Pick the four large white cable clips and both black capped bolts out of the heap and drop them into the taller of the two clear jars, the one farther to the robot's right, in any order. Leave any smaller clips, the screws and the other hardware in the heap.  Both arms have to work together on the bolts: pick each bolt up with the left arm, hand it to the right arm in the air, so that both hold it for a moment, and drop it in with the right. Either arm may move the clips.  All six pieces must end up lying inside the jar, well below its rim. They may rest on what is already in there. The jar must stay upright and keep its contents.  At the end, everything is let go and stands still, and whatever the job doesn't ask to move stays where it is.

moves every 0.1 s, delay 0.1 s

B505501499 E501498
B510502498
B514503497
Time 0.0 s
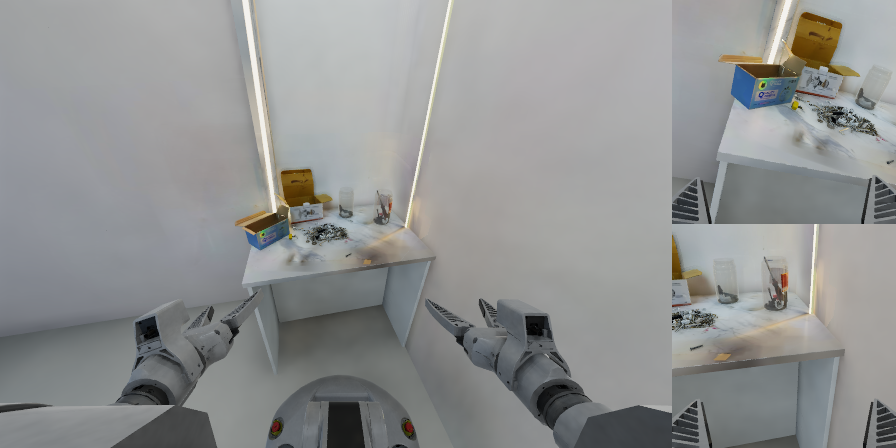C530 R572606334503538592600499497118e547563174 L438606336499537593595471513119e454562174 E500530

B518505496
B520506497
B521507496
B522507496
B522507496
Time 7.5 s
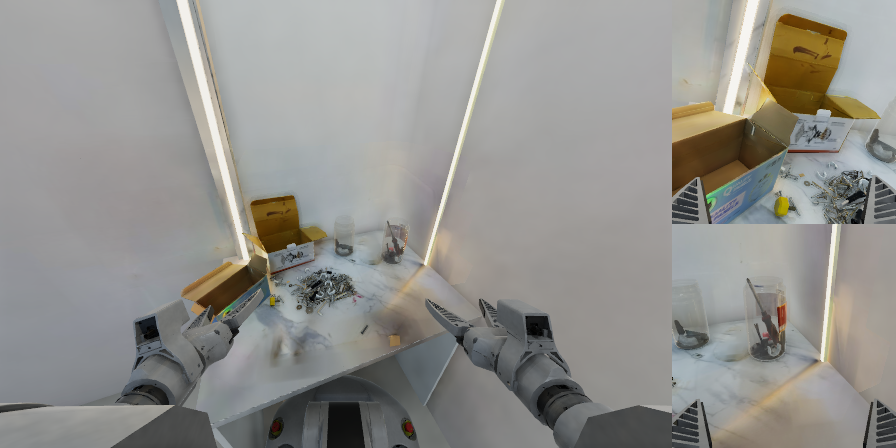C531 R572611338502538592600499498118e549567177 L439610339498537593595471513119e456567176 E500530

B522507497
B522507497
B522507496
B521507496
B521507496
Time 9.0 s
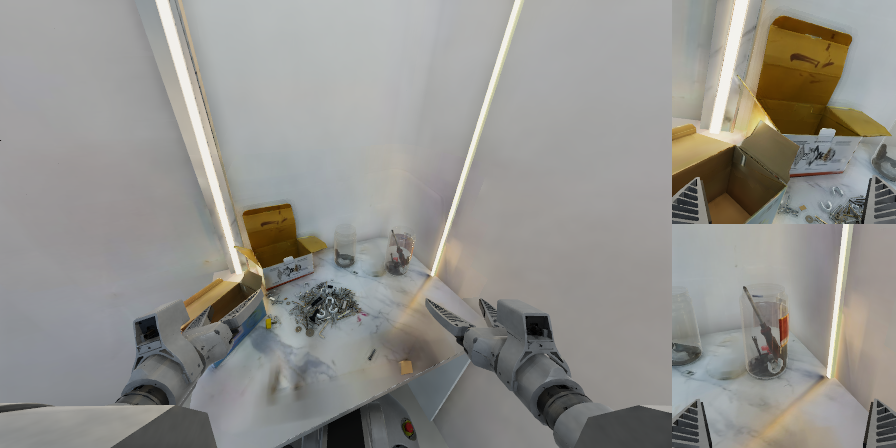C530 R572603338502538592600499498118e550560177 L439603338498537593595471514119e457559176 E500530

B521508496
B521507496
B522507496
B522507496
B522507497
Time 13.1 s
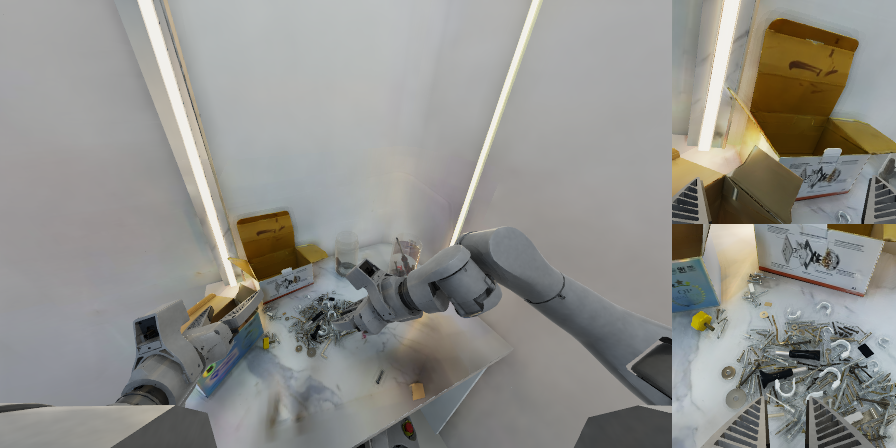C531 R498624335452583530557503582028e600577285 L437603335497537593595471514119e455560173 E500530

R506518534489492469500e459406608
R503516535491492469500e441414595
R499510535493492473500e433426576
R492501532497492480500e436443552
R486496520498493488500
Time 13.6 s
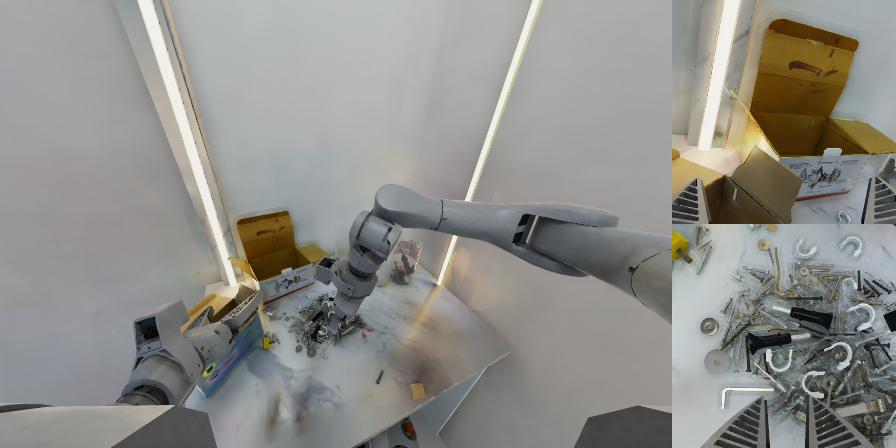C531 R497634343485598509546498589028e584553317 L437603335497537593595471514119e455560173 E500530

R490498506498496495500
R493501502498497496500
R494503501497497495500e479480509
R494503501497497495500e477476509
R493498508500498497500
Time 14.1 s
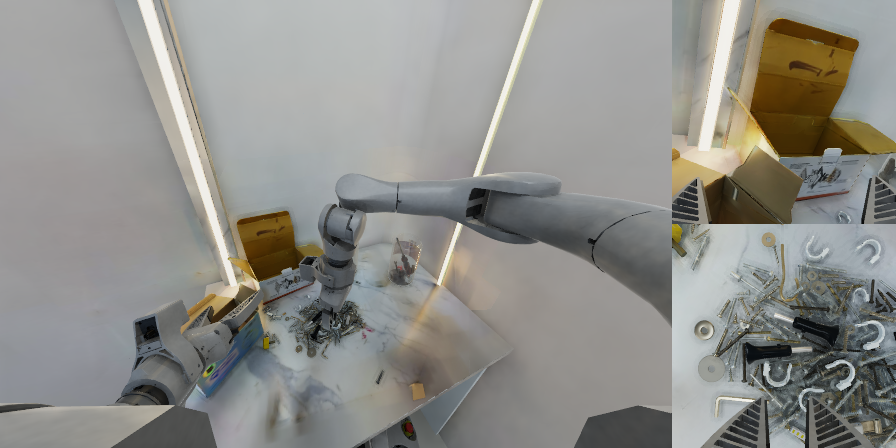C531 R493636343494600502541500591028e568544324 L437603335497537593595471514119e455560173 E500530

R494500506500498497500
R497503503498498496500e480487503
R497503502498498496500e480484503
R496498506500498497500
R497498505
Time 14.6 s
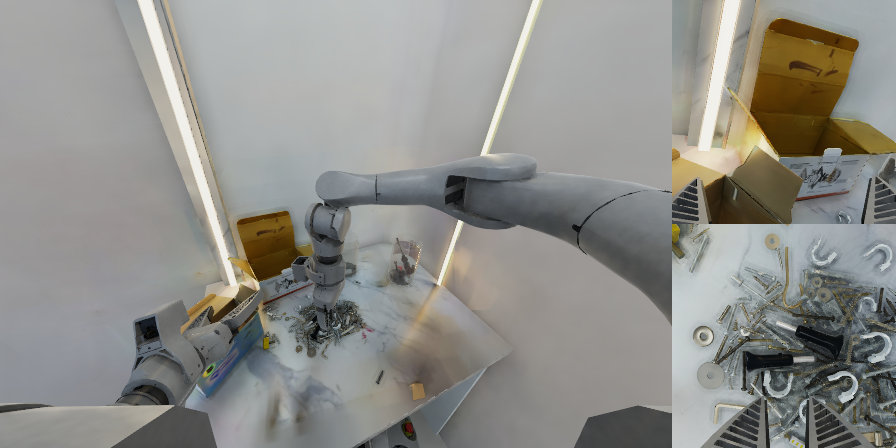C531 R491638344499600499539501592028e560538325 L437603335497537593595471514119e455560173 E500530

R500499502
R501499502
R502499502
R502499502
R501499502
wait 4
R499502499
R499504498
R498505498
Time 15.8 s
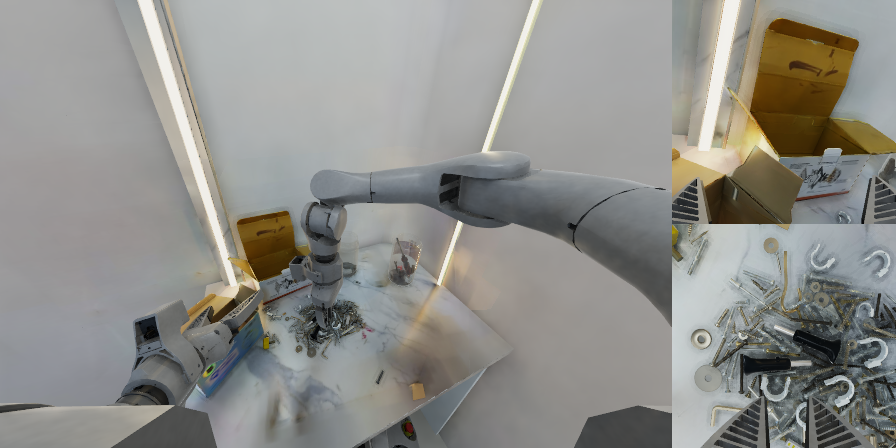C531 R491638344500600500538500593028e558537325 L437603335497537593595471514119e455560173 E500530

R496506497e499486502
R496507497e499482503
R493500502
R494502500
R495504497
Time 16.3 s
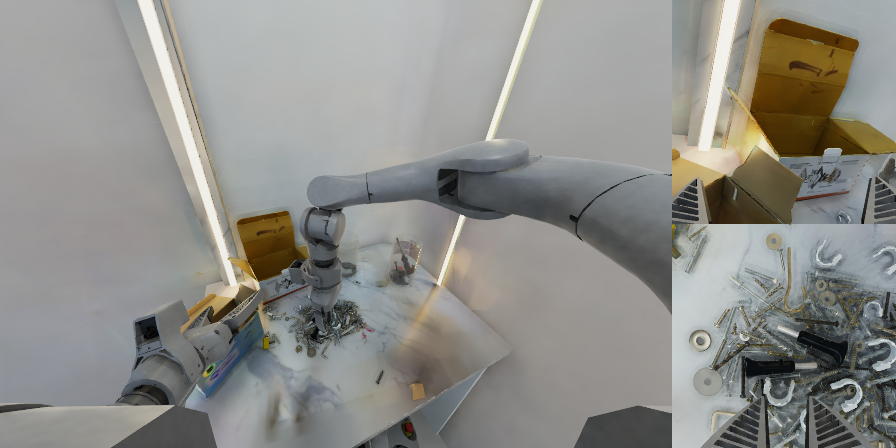C531 R490640343500600500538500593028e558533326 L437603335497537593595471514119e455560173 E500530

R496505497e497484501
R496506496e497481502
R493500501
R495503499
R497506497
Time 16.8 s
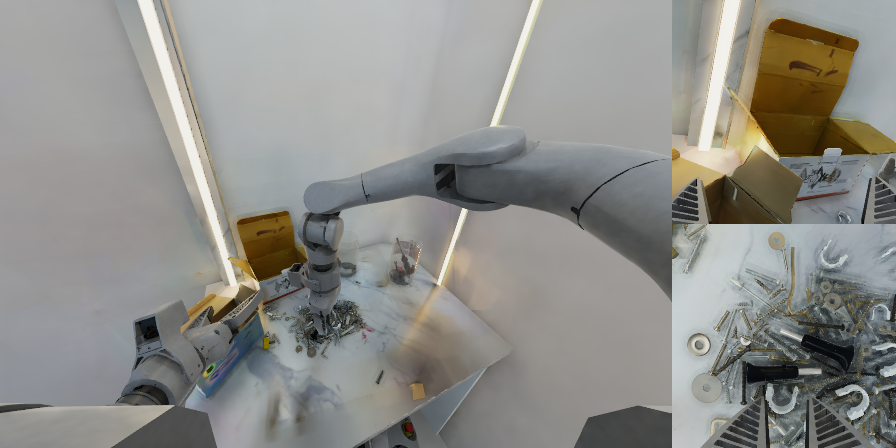C531 R490643343500600500538500593028e556529326 L437603335497537593595471514119e455560173 E500530

R497507497e497491500
R498507498e497489500
R495502501
R496503499
R497504499
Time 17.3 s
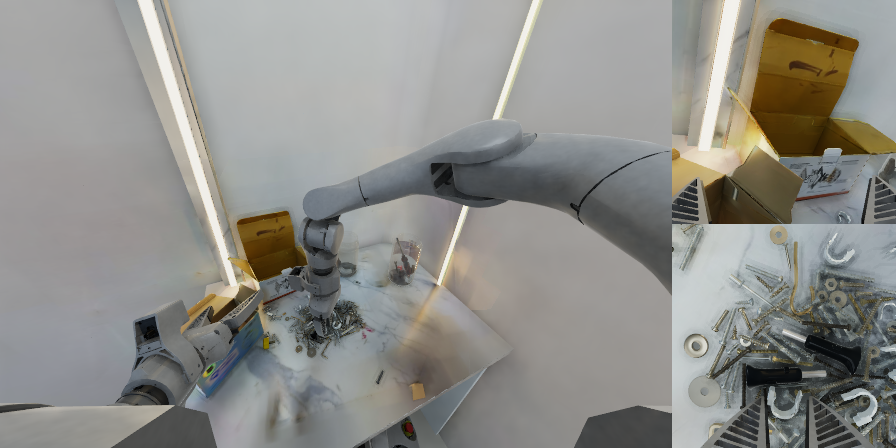C531 R489645342500600500538500593028e555527326 L437603335497537593595471514119e455560173 E500530

R498504499
R498504498e497493500
R498503498500501501495e498492500
R500500500500500500495
R500500500500500500491
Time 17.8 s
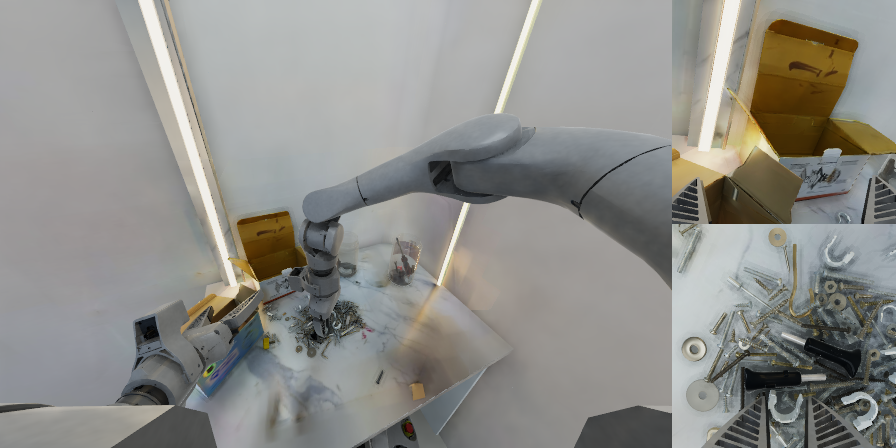C531 R489646343500600500538500592024e555525326 L437603335497537593595471514119e455560173 E500530

R500500500500500500491
R500501500500500500491
R499501499500500500495
R499501499500500500495
R499501499500500500495
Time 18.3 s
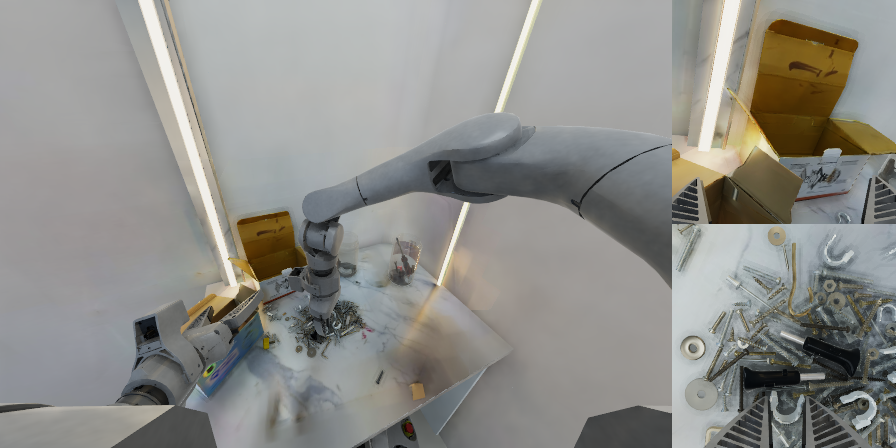C531 R489646343500600501538499593023e555525326 L437603335497537593595471514119e455560173 E500530

R499500499499500500506
hold
hold
hold
hold
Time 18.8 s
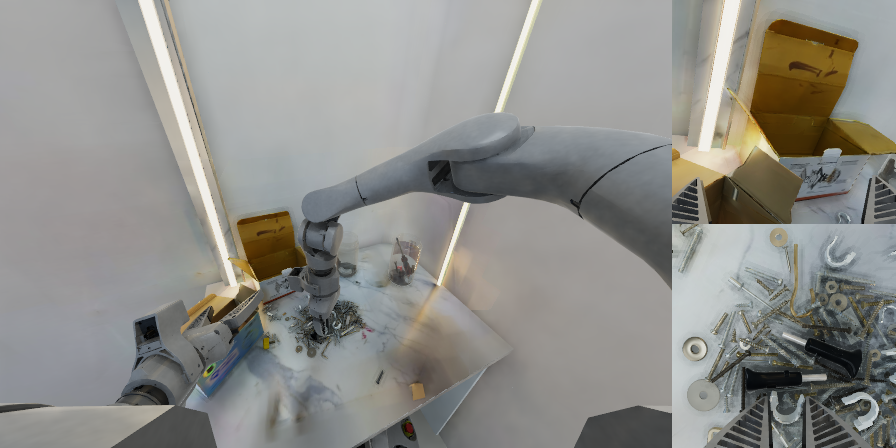C531 R489646343500600500538500593024e555524326 L437603335497537593595471514119e455560173 E500530

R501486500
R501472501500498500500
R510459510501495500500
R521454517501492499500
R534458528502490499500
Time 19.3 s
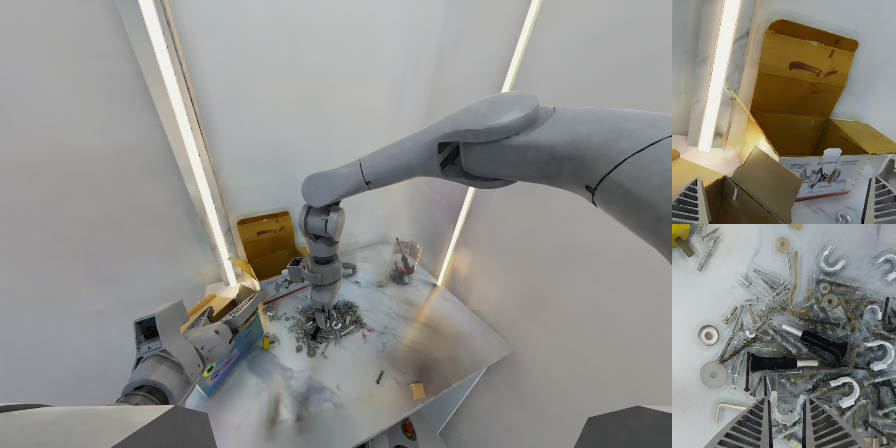C531 R493633345501600501531499595023e558516326 L437603335497537593595471514119e455560173 E500530

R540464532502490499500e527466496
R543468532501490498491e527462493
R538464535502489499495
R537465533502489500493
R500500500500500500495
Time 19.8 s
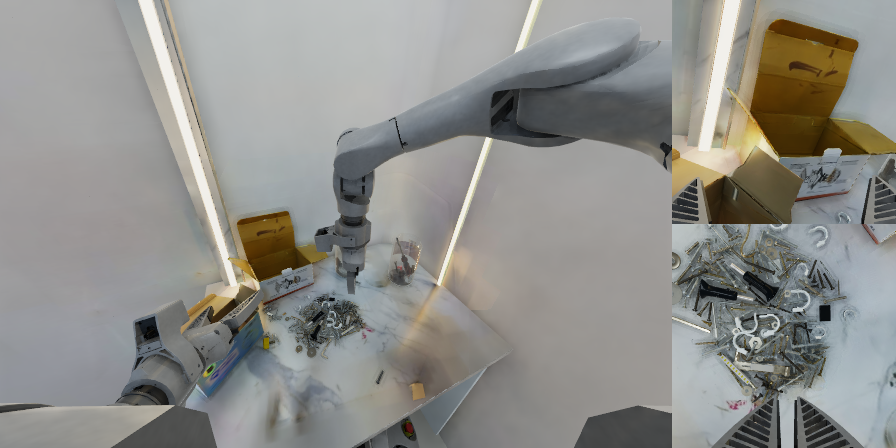C531 R514617361504600504511496599010e569504324 L437603335497537593595471514119e455560173 E500530

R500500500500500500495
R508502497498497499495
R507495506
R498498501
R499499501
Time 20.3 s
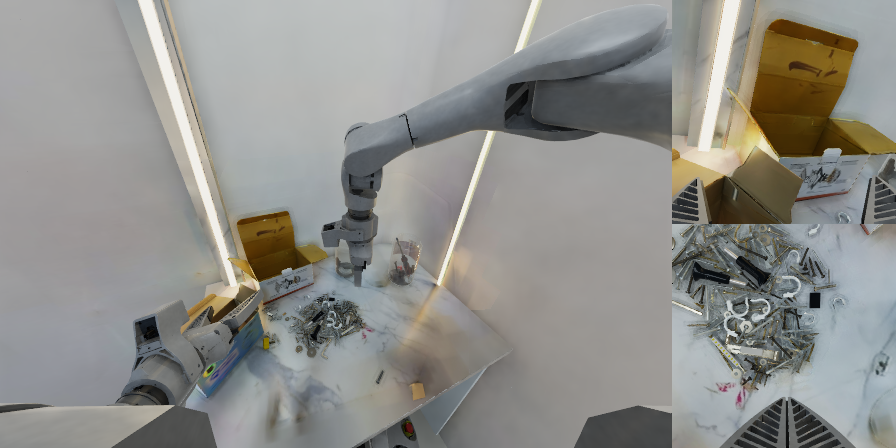C531 R514617360504600503511496599000e572502323 L437603335497537593595471514119e455560173 E500530

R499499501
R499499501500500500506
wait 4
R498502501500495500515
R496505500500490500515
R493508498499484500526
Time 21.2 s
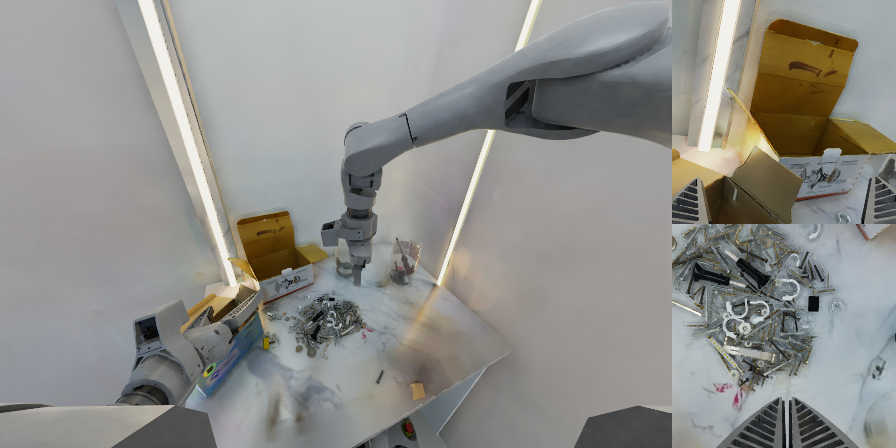C531 R513618361504600504505496600011e571502323 L437603335497537593595471514119e455560173 E500530

R492509498498481500518
R491510497498480500510
R490510497499480500500
R490510497499480500500
R491510497499480500500
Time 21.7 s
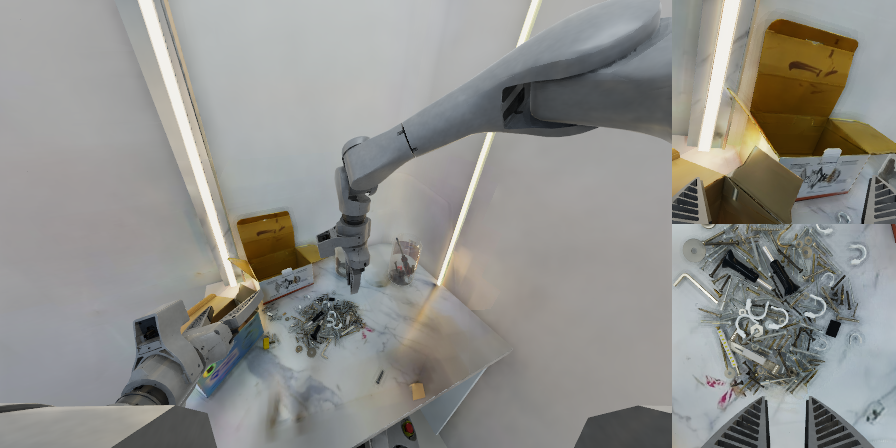C531 R509622361503600504470497595028e571500323 L437603335497537593595471514119e455560173 E500530

R491510497498479501500
R491510496498479501500
R491510497498480500500
R491511497499480500500
R492512496498480500500e501513504
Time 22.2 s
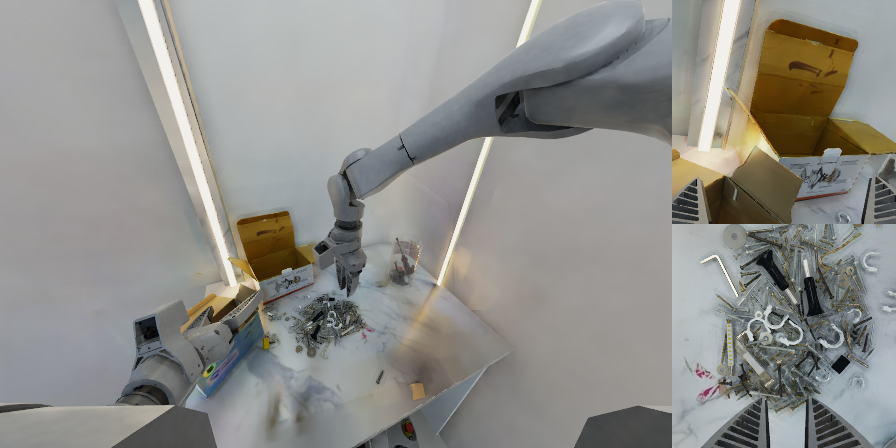C531 R505626361501600504438498578028e570502323 L437603335497537593595471514119e455560173 E500530

R492512495498480500500e501515504
R491513495498481500500
R492512495498480500500
R492513496498480500500
R492513496498480500500
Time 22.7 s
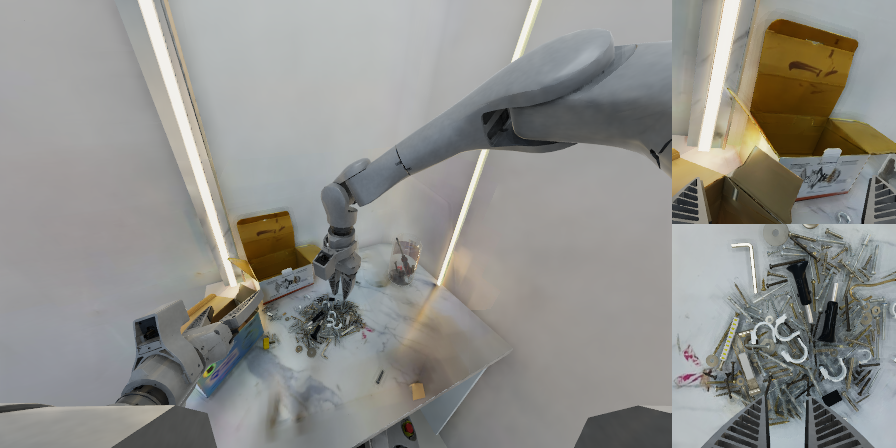C531 R501630361500600503414499551028e568506325 L437603335497537593595471514119e455560173 E500530

R492513495498480500500
R493513495497480500500
R494512495497482500500e495519504
R495511496498485500500
R494509495498488500500
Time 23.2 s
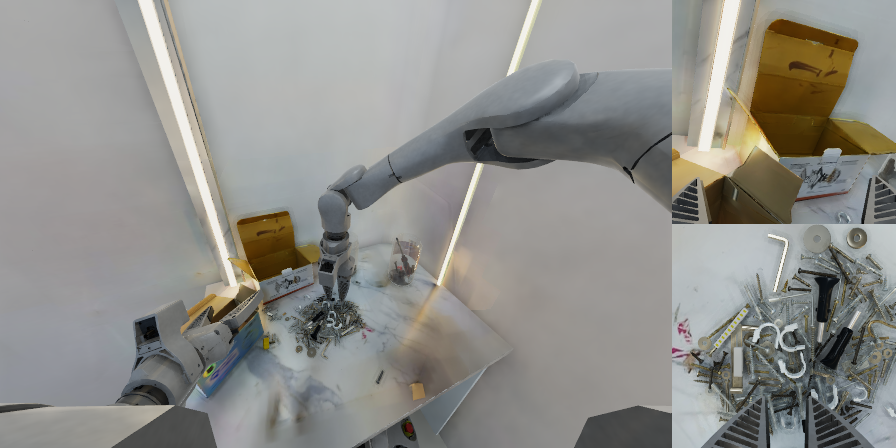C531 R498634361500600501402500521028e566512326 L437603335497537593595471514119e455560173 E500530

R496506496499493500500
R496506496499493500500
R495506497499492500500
R494507497499491500500
R494507497499490501500
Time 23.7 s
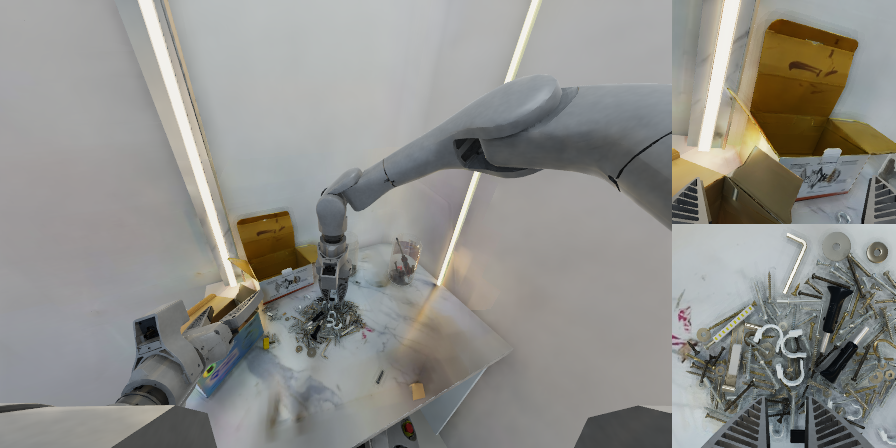C531 R496636361501600501400501507028e563515326 L437603335497537593595471514119e455560173 E500530

R496506496498493501500
R497504496498497500500
R498503497
R499502497
R500502497
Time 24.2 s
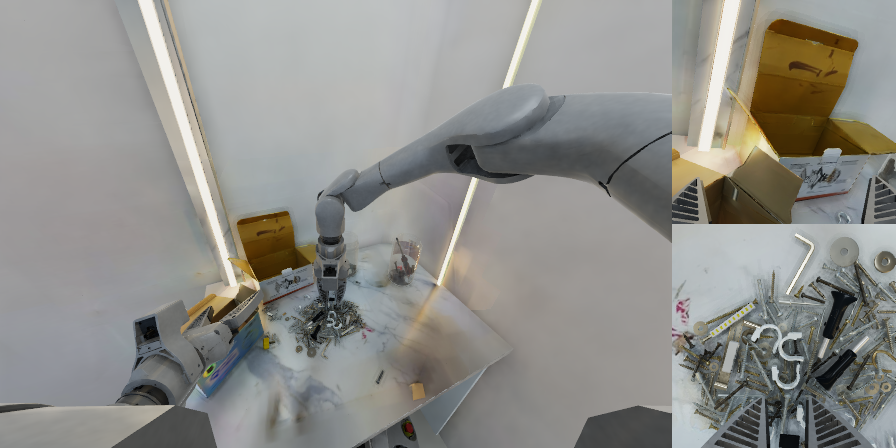C531 R495637361500600500400500501028e562517326 L437603335497537593595471514119e455560173 E500530

R499502497
R499502498
hold
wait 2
R500502498
R500503497
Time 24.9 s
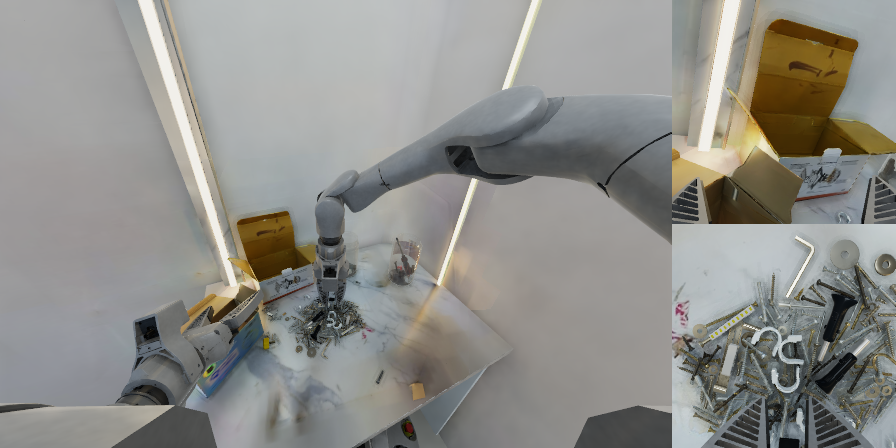C531 R495638360501600499400501500028e562517326 L437603335497537593595471514119e455560173 E500530

R500505496
R500505497
R502506498
R502506498
R502506498
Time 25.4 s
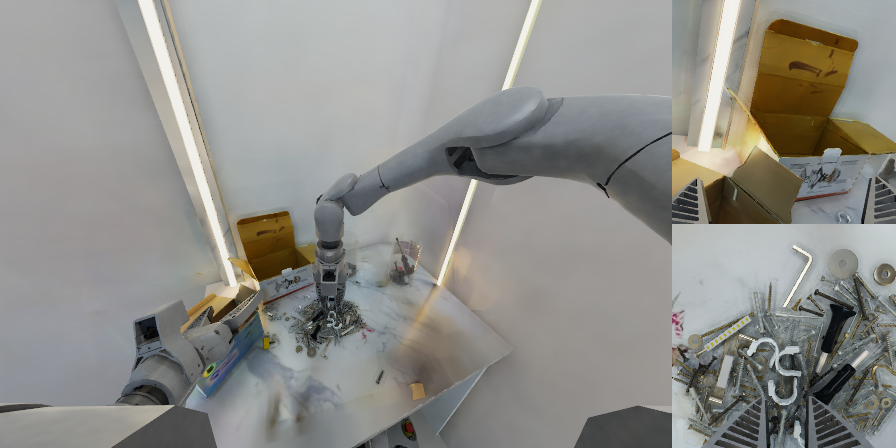C531 R494639357500600499400500500028e562517326 L437603335497537593595471514119e455560173 E500530

R502506499
R503506499
R502505499
R502505501
R502507502
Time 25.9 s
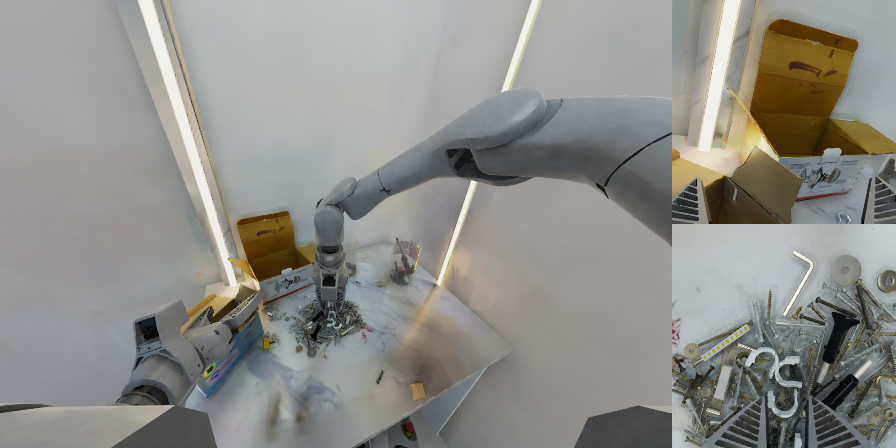C531 R494641356500600499400500500028e562518327 L437603335497537593595471514119e455560173 E500530

R502508502
R502507503
R502507503
R502507503
R501507503
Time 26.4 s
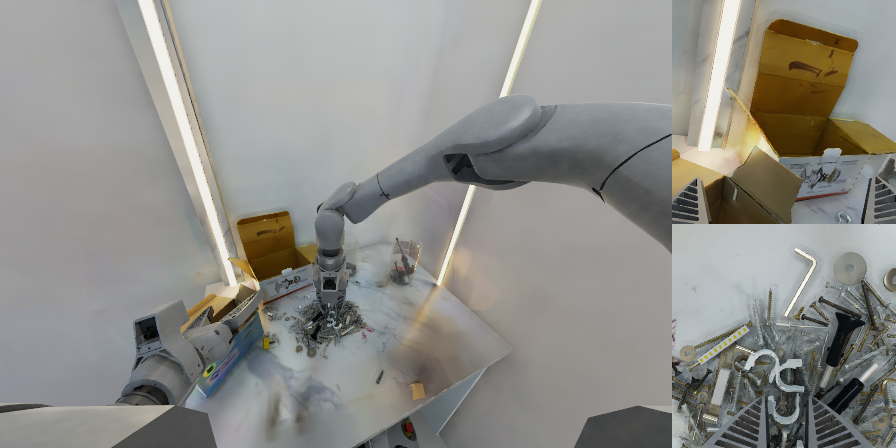C531 R495644356500600498400500500028e562519327 L437603335497537593595471514119e455560173 E500530

R501505503
R502505502
R502504503
R502503503501500500495
R502502502501500500495
